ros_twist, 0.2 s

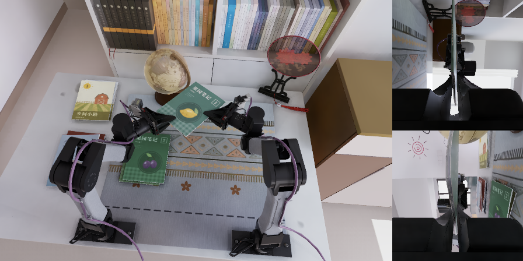R 433 -57 187, 49 87 -1, -3 1 -100, 4. L 398 78 187, 66 -75 -1, 3 2 100, 7. Camera -100 -35 966, 50 2 -87, 7 -100 2

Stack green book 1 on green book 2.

right_twist: {linear: {x: 0.003, y: -0.001, z: 0.000}, angular: {x: 0.00, y: 0.00, z: -0.02}}
right_gripper: {position: 0.000}
left_twist: {linear: {x: -0.003, y: -0.001, z: -0.005}, angular: {x: 0.02, y: 0.00, z: -0.03}}
left_gripper: {position: 0.020}
